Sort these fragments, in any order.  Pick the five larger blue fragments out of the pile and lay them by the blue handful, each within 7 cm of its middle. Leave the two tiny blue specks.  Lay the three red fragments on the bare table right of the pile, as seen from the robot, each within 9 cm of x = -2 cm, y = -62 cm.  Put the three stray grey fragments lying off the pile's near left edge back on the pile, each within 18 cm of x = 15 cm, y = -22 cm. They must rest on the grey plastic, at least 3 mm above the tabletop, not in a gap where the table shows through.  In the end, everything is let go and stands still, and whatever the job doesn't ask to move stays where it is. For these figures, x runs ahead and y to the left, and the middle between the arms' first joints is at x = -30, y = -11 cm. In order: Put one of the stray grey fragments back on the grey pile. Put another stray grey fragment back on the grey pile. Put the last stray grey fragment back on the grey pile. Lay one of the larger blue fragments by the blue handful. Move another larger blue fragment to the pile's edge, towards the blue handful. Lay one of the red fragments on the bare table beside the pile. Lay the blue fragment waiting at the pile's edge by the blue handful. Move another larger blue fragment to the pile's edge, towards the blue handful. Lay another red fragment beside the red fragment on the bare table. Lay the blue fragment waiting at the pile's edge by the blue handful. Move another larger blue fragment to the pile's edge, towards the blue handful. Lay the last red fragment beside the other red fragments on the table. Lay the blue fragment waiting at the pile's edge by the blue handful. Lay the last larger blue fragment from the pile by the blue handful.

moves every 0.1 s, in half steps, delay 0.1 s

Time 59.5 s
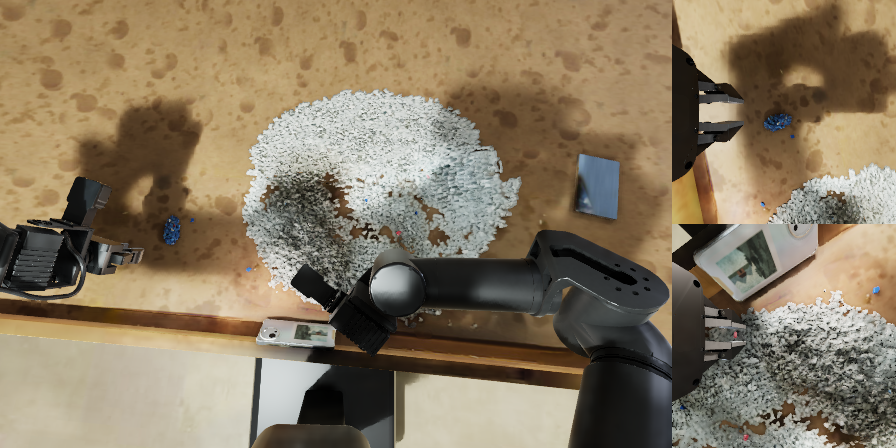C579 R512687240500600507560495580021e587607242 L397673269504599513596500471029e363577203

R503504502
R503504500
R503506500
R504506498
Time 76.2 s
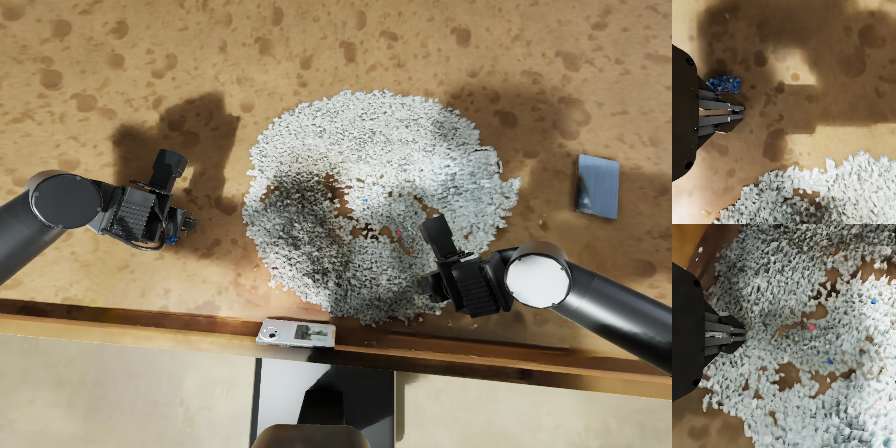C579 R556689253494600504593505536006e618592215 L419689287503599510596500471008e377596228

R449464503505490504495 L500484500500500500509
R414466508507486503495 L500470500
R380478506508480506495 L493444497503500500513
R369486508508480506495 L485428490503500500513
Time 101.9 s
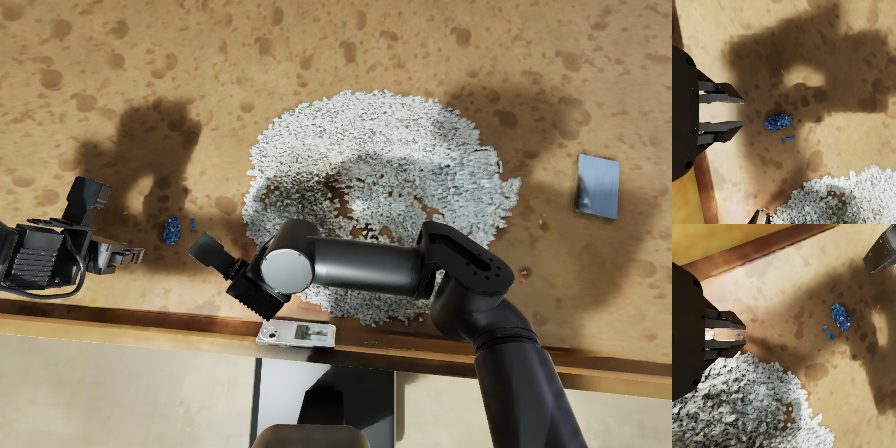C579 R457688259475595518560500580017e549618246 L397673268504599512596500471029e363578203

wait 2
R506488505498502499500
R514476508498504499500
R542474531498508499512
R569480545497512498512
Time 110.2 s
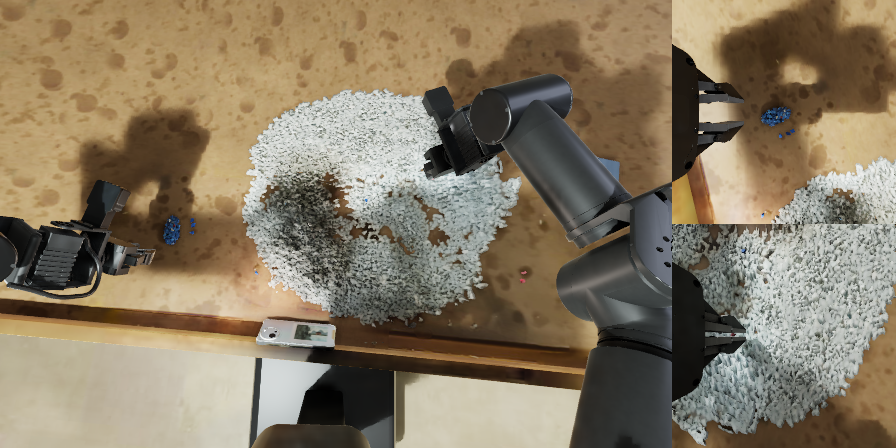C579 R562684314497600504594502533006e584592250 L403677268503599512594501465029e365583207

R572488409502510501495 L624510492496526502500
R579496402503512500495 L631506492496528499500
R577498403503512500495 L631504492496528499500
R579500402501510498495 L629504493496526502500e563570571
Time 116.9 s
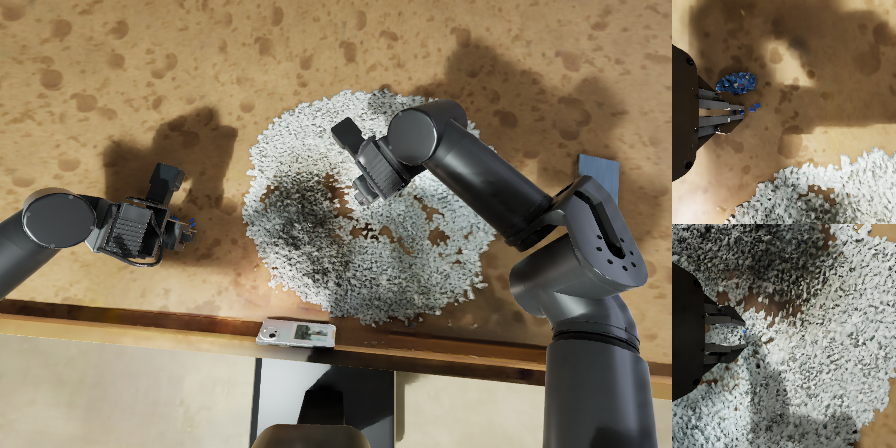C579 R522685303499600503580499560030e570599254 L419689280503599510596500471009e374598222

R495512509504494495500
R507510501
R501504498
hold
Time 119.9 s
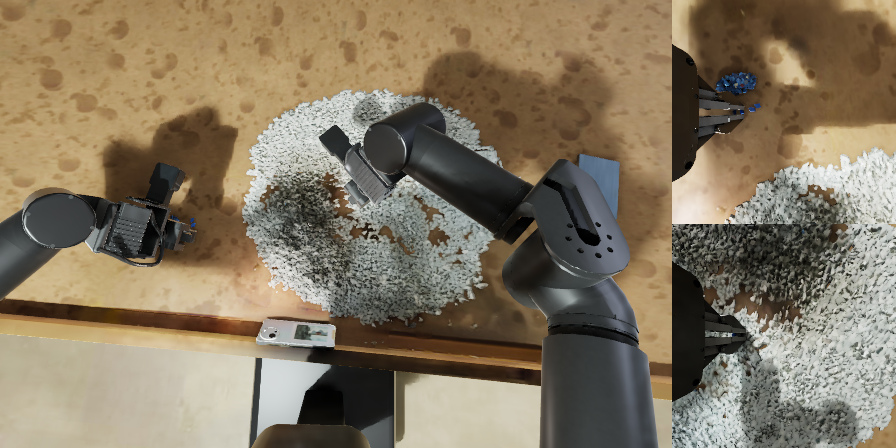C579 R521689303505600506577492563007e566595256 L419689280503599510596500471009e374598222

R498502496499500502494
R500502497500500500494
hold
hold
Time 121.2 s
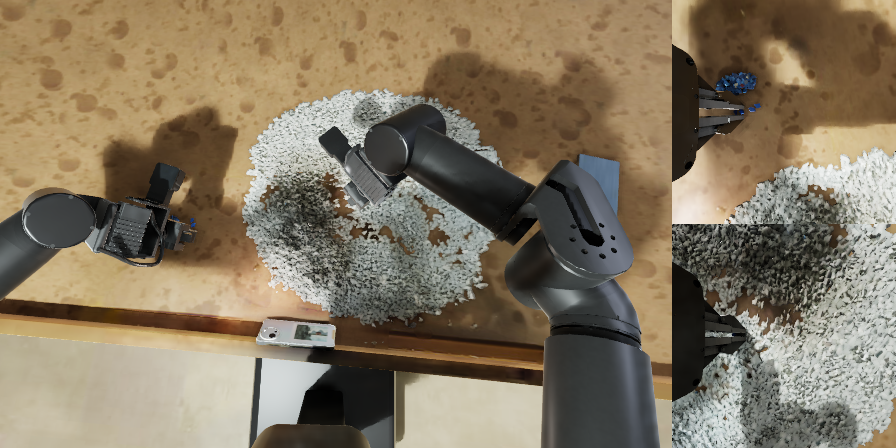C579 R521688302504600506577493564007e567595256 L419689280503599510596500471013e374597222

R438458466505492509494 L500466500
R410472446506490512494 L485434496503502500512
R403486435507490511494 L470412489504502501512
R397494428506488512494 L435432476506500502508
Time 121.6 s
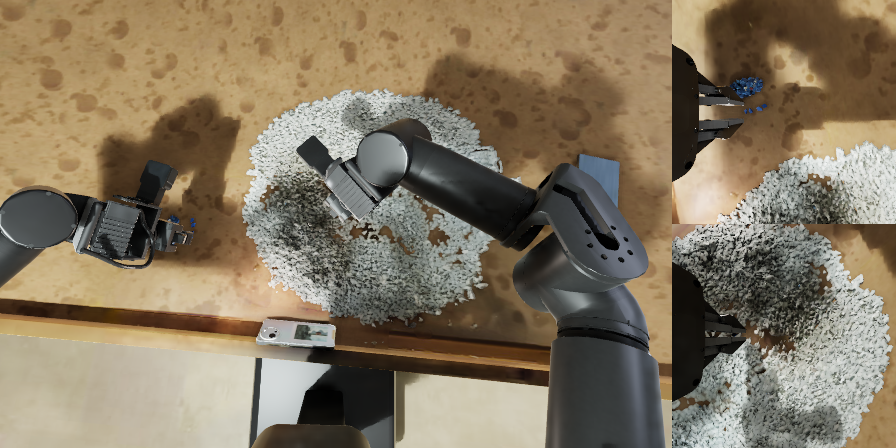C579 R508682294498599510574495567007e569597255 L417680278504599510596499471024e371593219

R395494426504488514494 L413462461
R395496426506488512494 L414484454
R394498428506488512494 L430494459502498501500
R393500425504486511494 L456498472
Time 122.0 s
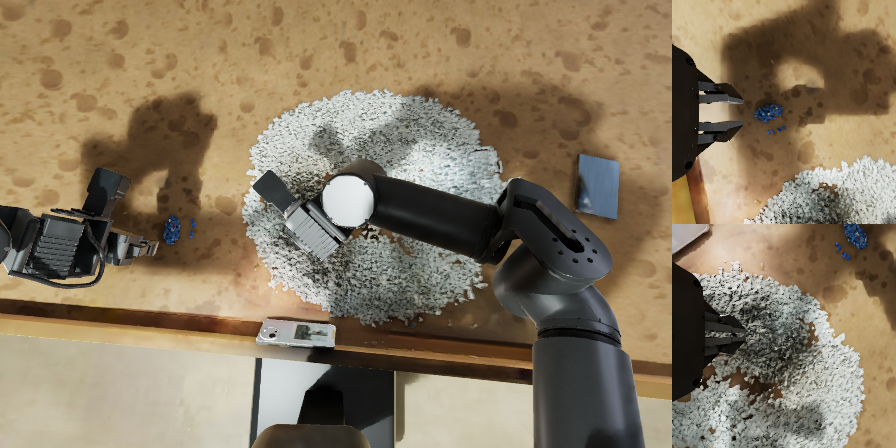C579 R486681279488598515569497572007e565603253 L402673272504599513596500471029e365582208

R397504428504486511494 L466500478
R404506431504488511494e448544482 L486502489
R415508437505490509494e449544477 L495502493
R429516448503492510494 L502504494
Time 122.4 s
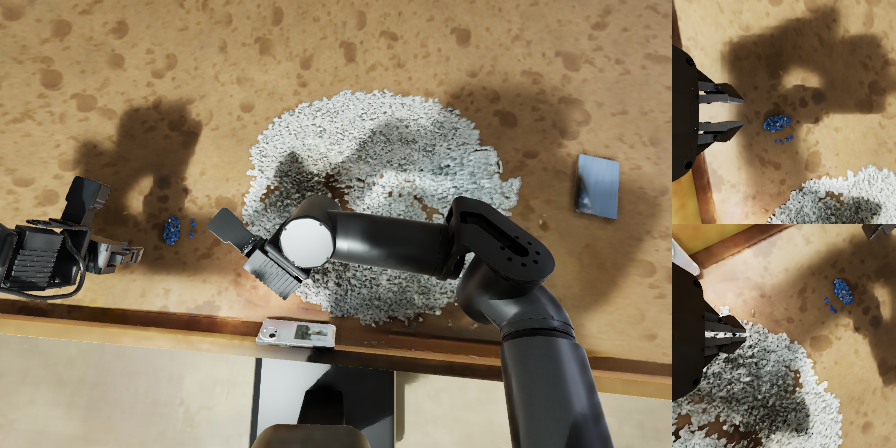C579 R467682266480596517563499578007e555610251 L397672269503599514596501472029e363578203

R444522461502494507494 L501504496
R472526480 L501504496
R489526491500498503494 L501504496
R499514502 L501502496
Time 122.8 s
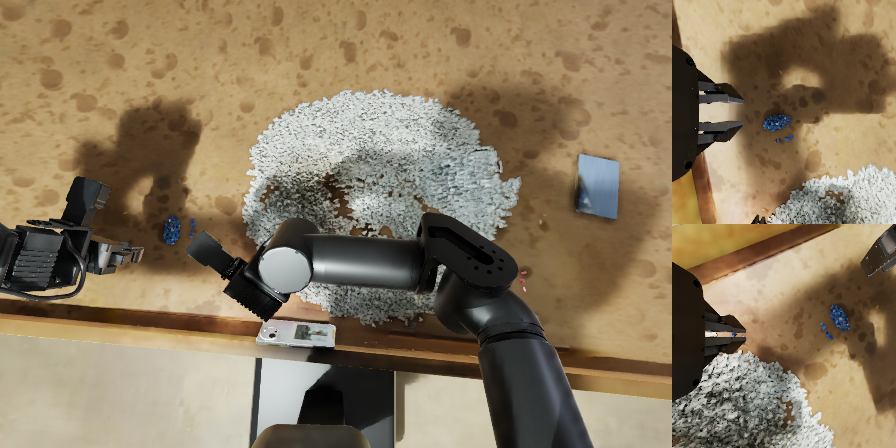C579 R457687259475595518560501580007e549614248 L397672269504599514596501471029e363578203

R503504500 L501502496
L501504496
L501504496
L501502496
L501502496
L501504496
L501504496
L501502496
L501502496
L501502496
L501502496
L501502496
hold
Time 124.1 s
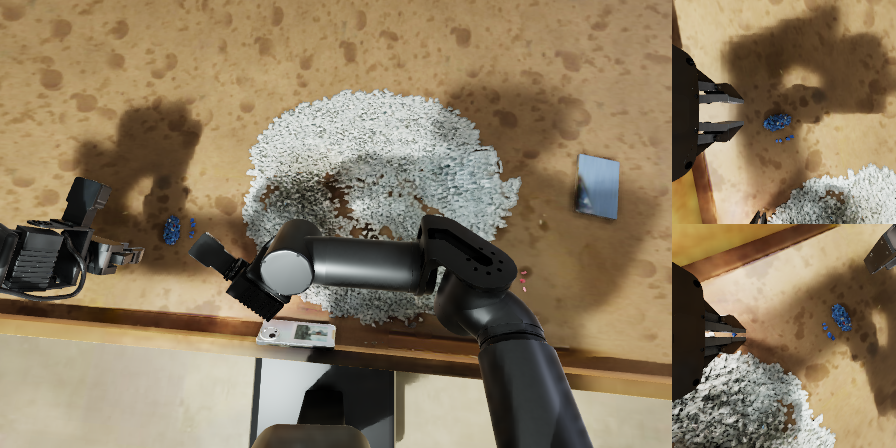C579 R457688259475595518560501580007e549615248 L397673269504599514596500471029e363578203

hold
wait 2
R499500502500500500514
R499500502500500500512
R500500500500500500509
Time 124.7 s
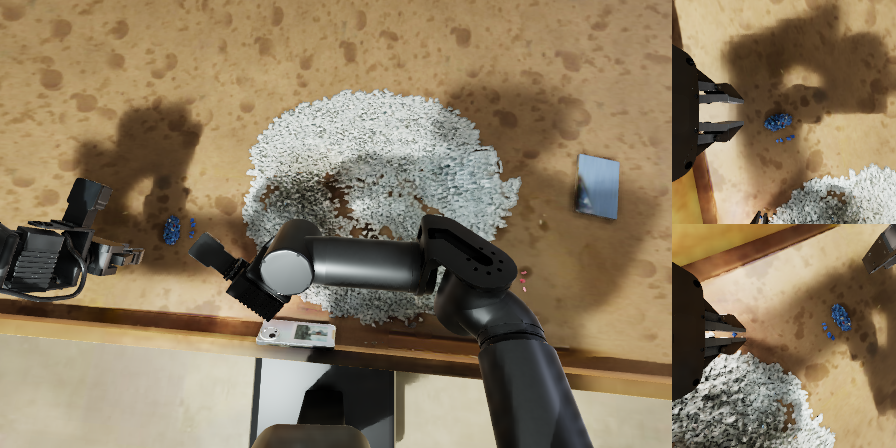C579 R457688259475595518560501580012e549615248 L397673268504599513596500471029e363578203

hold
hold
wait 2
R500482500
R500464500
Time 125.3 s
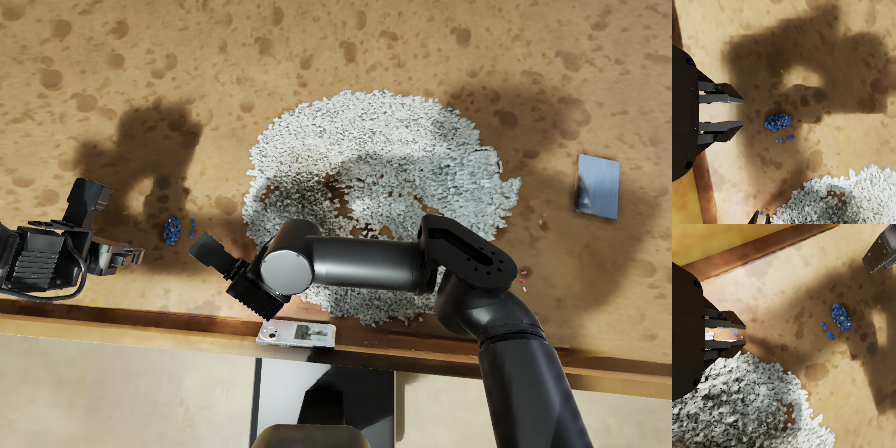C579 R457687259475595518560501580018e550615248 L397673268504599513596500471029e363578203

R530446504502498501512
R562438506500498500512
R599454510501500498540
R618470510503500500536
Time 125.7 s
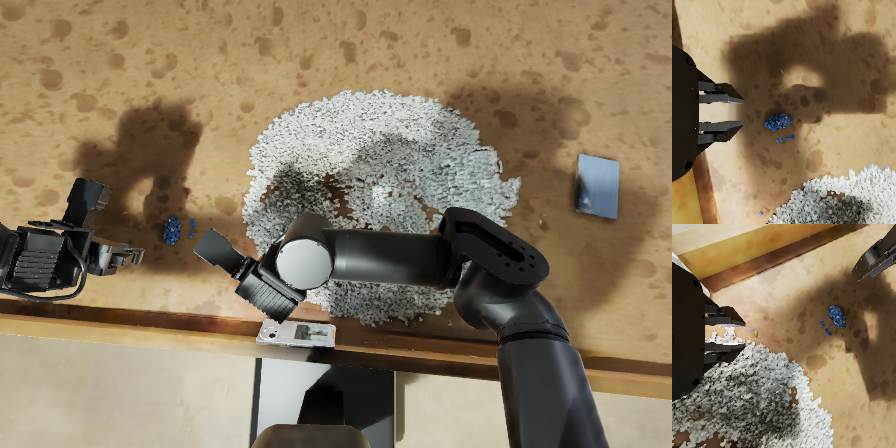C579 R466677259475595517559501581034e559612249 L397673268504599513596500471029e363578203

R630486507500500500523
R630490507500500500507e620496455
R632492508e615494443
R628498500
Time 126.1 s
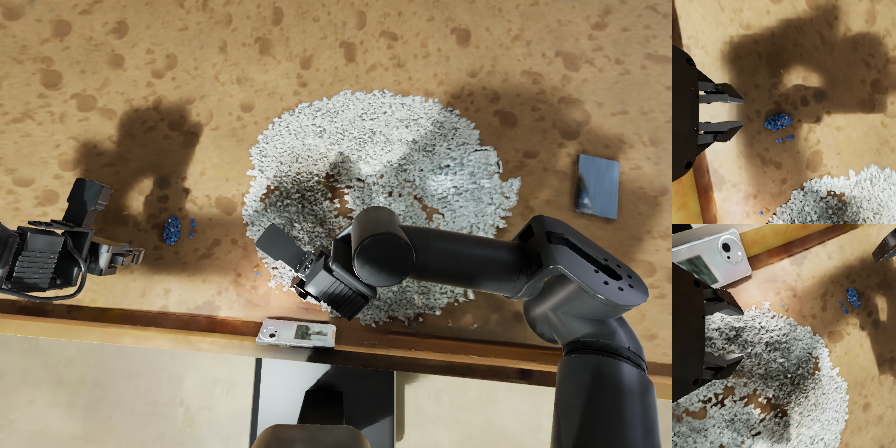C579 R492673261475595518559500581063e583608243 L397673268504599513596500471029e363578203

R631498502
R633500504
R624500502
R615500500
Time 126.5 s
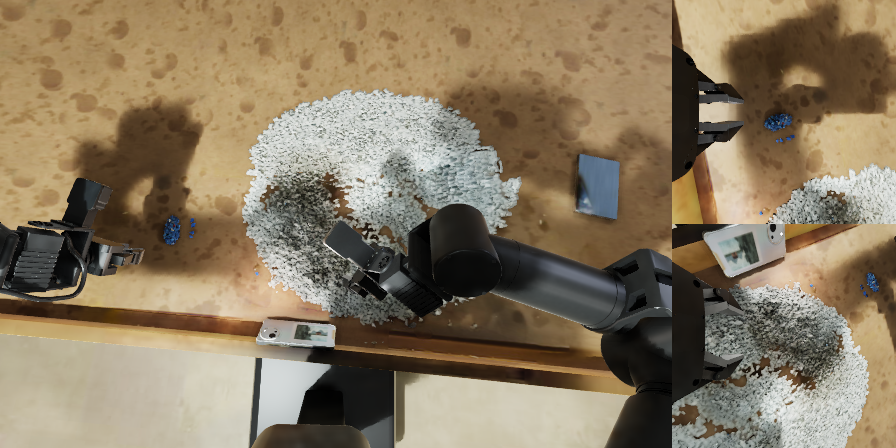C579 R519673262474595518559501581063e603603230 L397673268504599513596500471029e363578203

R594500501
R578502501
R554502497
R538502497
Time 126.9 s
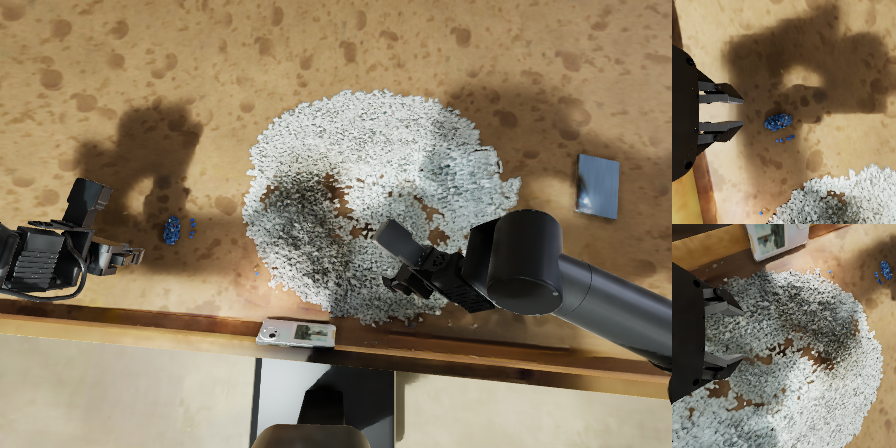C579 R537673262475595518559500581063e615595219 L397673268504599513596500471029e363578203

R515502497
R506502499
hold
hold
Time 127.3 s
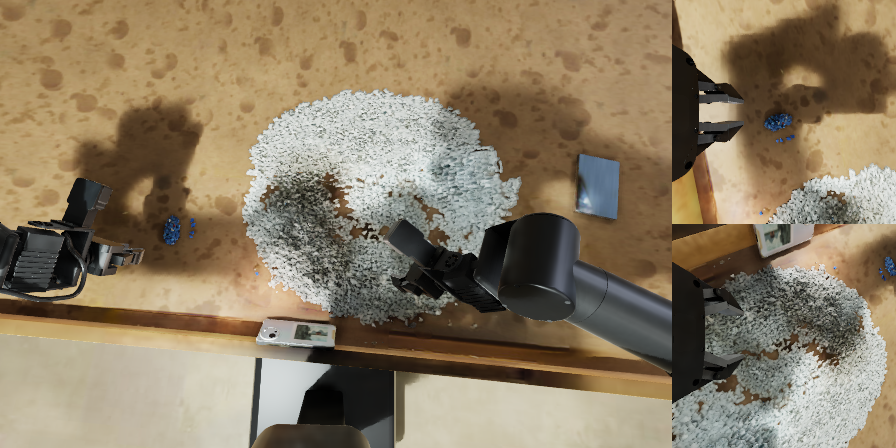C579 R540673262475595518559500581063e617593217 L397673268504599513596500471029e363578203

L506516499500504500500
L513530500499508502500
L553532494496514499500
L586526492494518501500
L614518492494524501500
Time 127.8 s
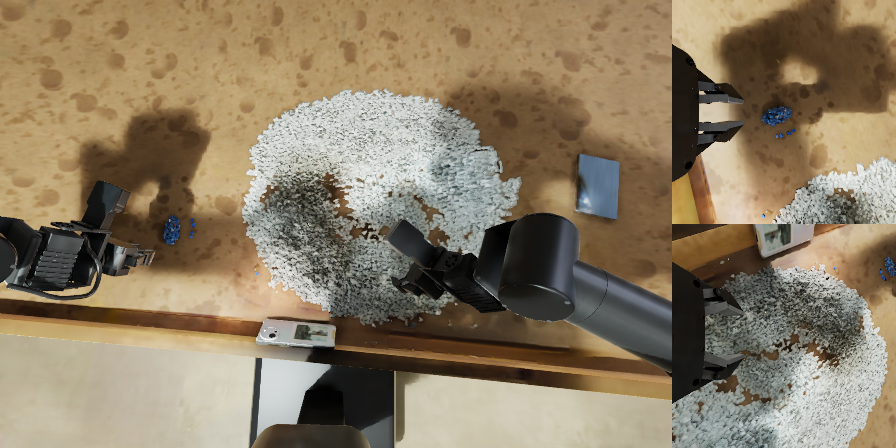C579 R540673262475595518559500581063e617593217 L403677268503599512594502465029e365583207

L629512493494528501500
L633506494496528499500
L633504494496528499500
L631506492496528502500e565570572
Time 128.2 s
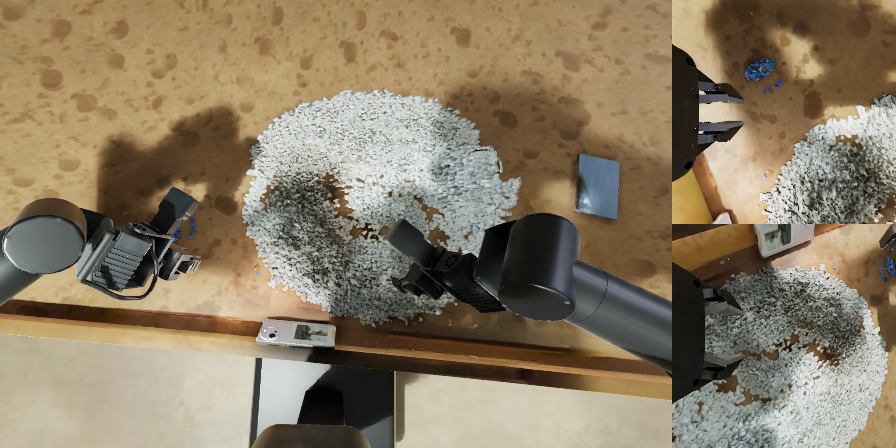C579 R540673262475595518559500581063e617593217 L427680266503600507586502448029e372594220

L633508494496526502500e575566573
L627510489494524498500
L611512489496522499500
L577522487497518500500
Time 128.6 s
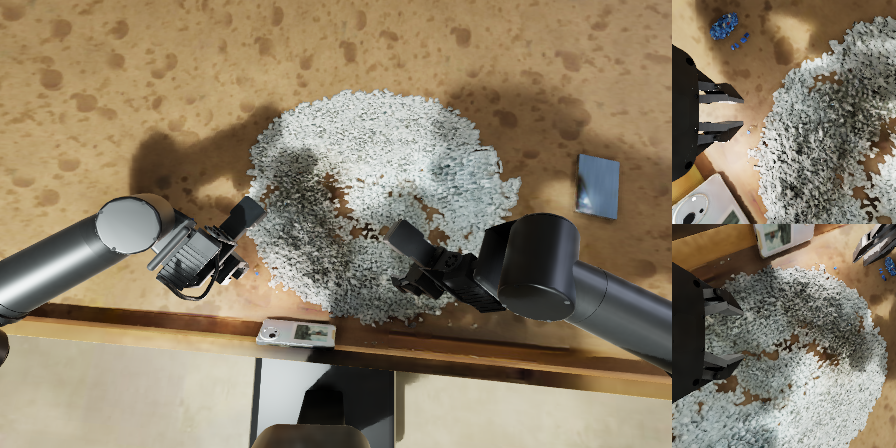C579 R540673262475595518559500581063e617593217 L452681264502600503575501434029e385606233

L555532482497516500500
L521532483497510500500
L502528484497506500500
L495516493e499494504
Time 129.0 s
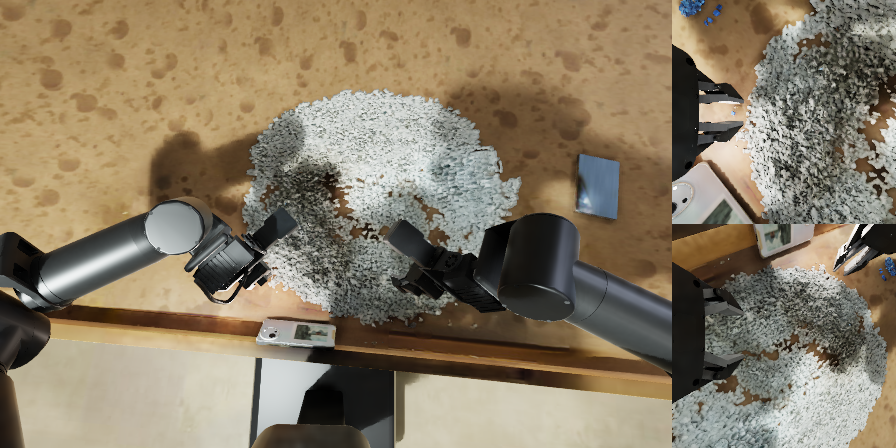C579 R540673262475595518559500581063e617593217 L461687261502600502568500427029e393610238

L500504497e499490507
hold
hold
hold
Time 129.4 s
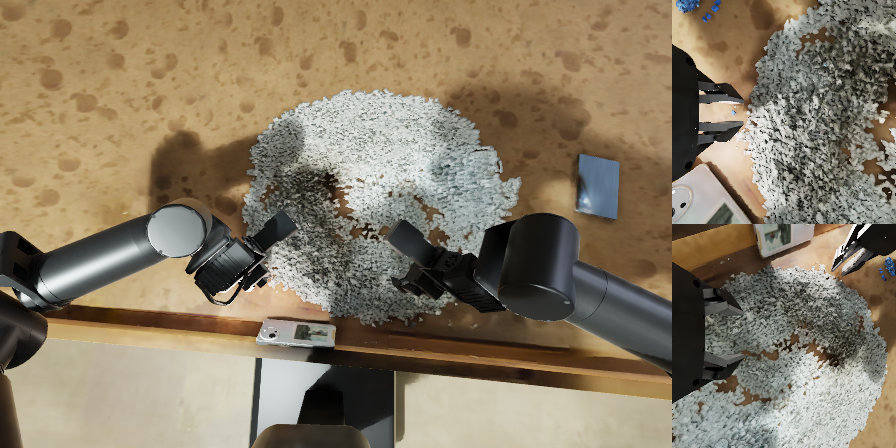C579 R540673262475595518559500581063e617593217 L460688260501600501568500426029e393610238

hold
L498504499500500500491
L495508496500500500491
L495510493498500499494
L496510492
L497506495
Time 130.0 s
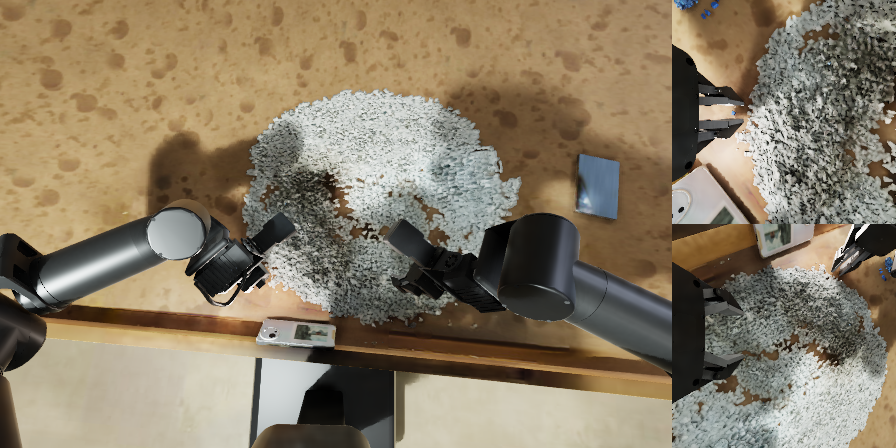C579 R540673262475595518559500581063e617593217 L459689259501600501567500426021e392610237

L497504498e496490505
L498506499e498488506
L494506501
L497506498
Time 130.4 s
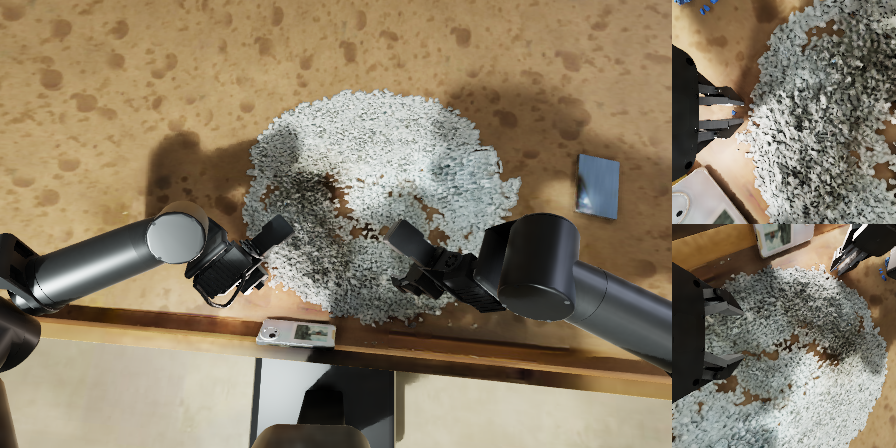C579 R540673262475595518559500581063e617593217 L459691259502600501568499426021e392609237

L497506498
L497508498
L500500500
hold
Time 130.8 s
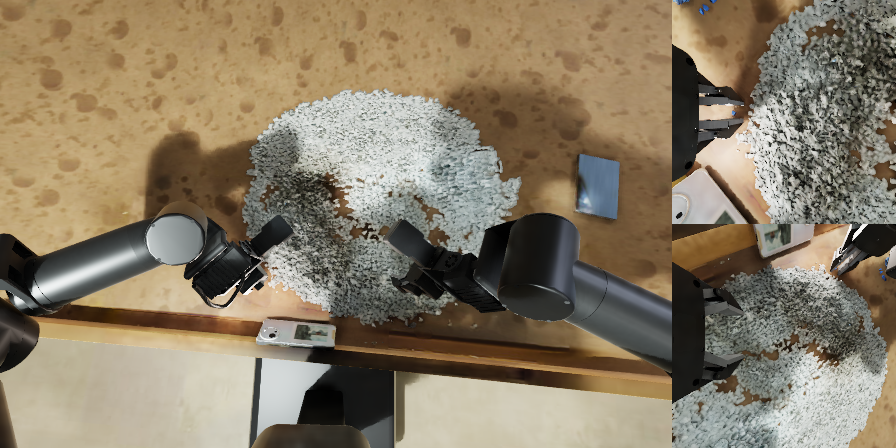C579 R540673262475595518559500581063e617593217 L459691259502600501567499426021e391609237

hold
hold
L500502500500500500479
L500502500500500500479
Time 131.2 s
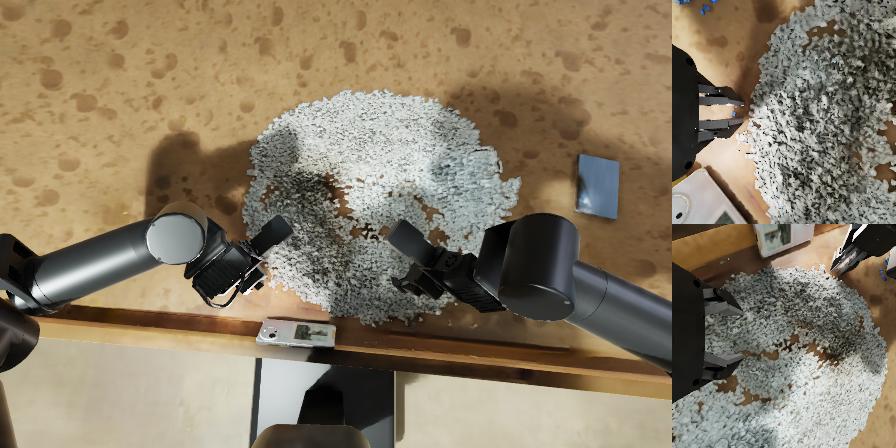C579 R540673262475595518559500581063e617593217 L458691259502600501568500426016e391609237

L502502497498500499489
L502502497498500499493
L502502497500500500493
L501502498500500500493
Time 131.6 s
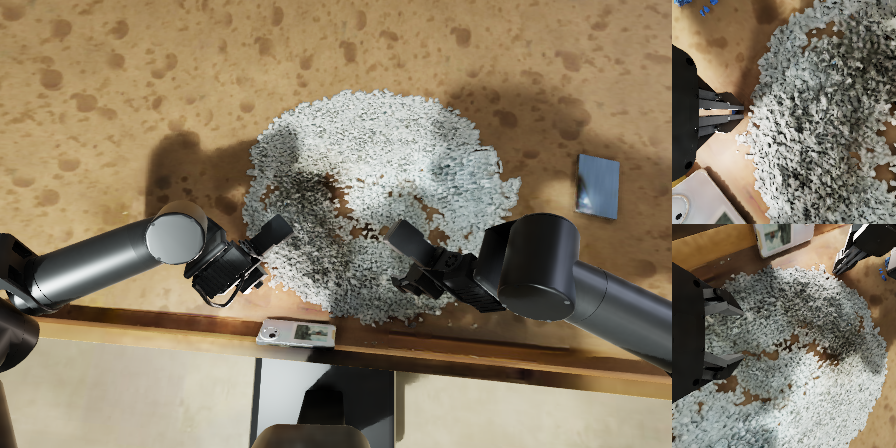C579 R540673262475595518559500581063e617593217 L459691259502600501568500426008e391609237

L500502497
L500502497
L500502497
L500502497
L500502497
L496486499498494499493
L493468499501490498493
L454464525504480498493
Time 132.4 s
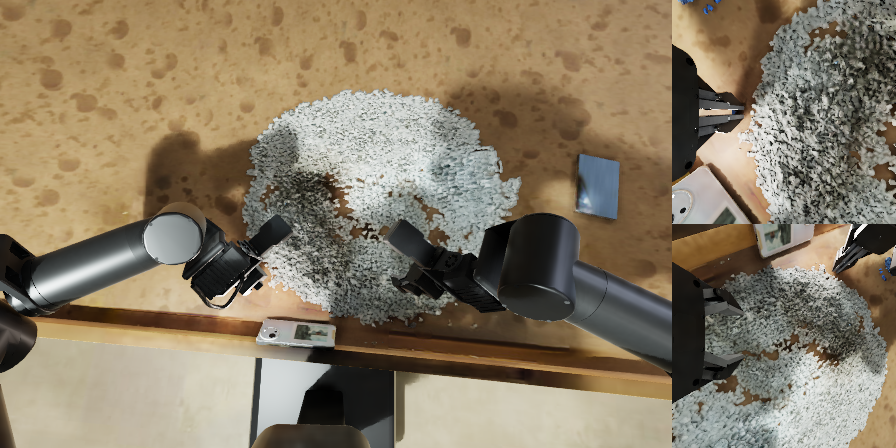C579 R540673262475595518559500581063e617593217 L458689258502600501569499428008e389607236

L419466543505470497493
L388478557507462498493
L380488558507462498493
L381498553506462499493
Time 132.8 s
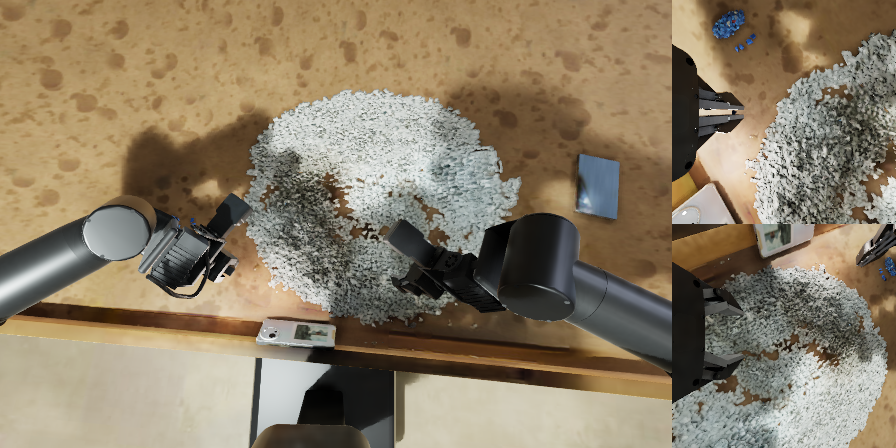C579 R540673262475595518559500581063e617593217 L442684266504600504583499444008e379600229

L389502549506464499493
L410510538506470499493
L427516531503476500493
L462522516501484498493e497510485
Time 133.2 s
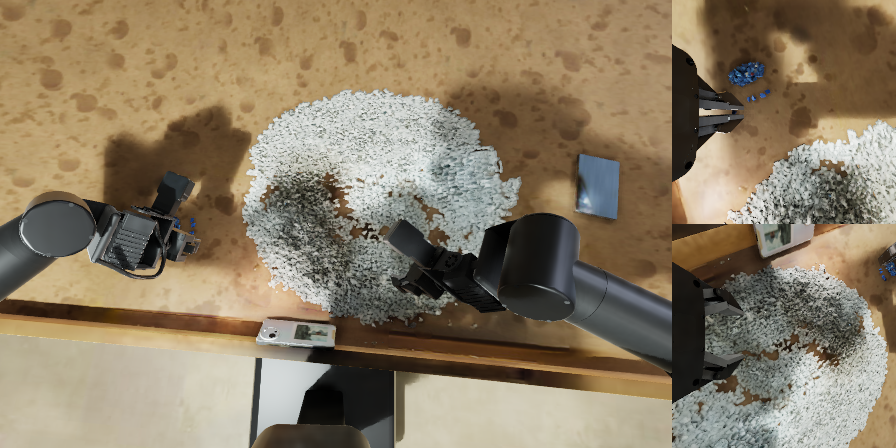C579 R540673262475595518559500581063e617593217 L422686275504600509594499465008e372595221

L483524509503488500493e502518488
L498518499
L501506498
L502498504
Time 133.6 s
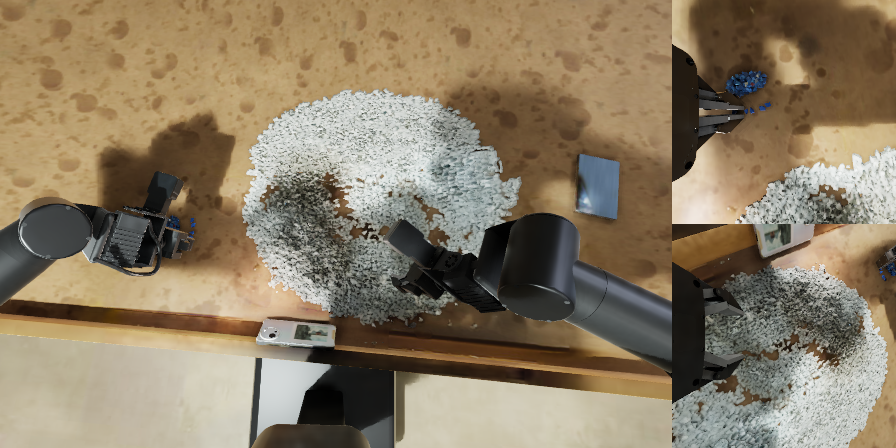C579 R540673262475595518559500581063e617593217 L418690276504600509596499471007e372597219

L501498506
L501498506
L502496504
L502496504
L502496504
L502496504
L502496504
L501496506
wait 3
L499500502500500500514
L500500500500500500512
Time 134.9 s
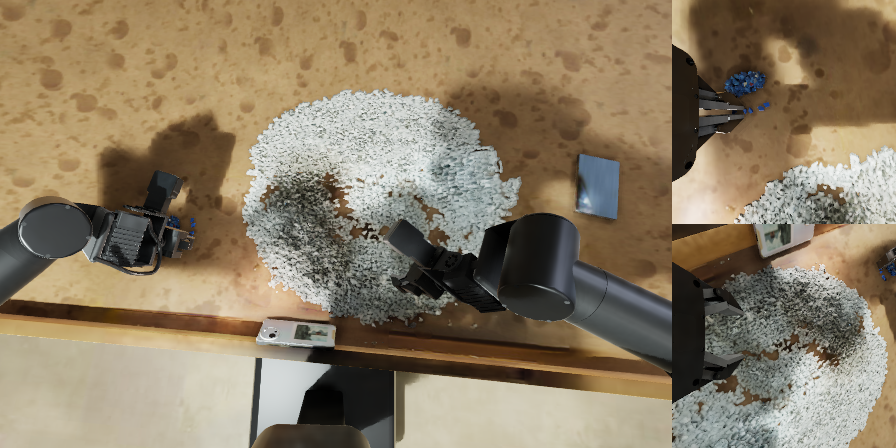C579 R540673262475595518559500581063e617593217 L418690276504599510596499471008e372597219

L502500501500500500509
hold
hold
hold
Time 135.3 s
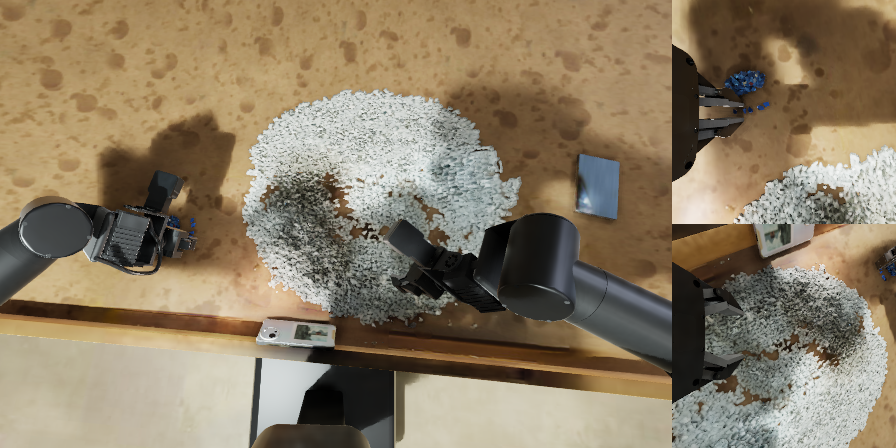C579 R540673262475595518559500581063e617593217 L418690276504599510596499471018e372597219

hold
L500482500
L500464500
L498434499503500500512
L499414494502500501512
L506430479502502501540
